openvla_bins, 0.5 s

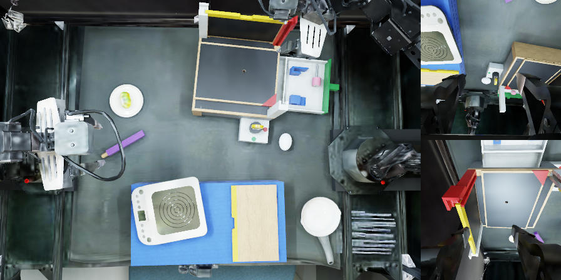R 164 -239 626, -41 -4 91, -12 99 -1, 63. L -223 9 550, 47 2 88, -12 -99 8, 63. Camera 848, 2 -8 -100

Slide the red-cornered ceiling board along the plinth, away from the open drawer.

150 156 175 115 170 124 255 128 128 128 128 128 128 254
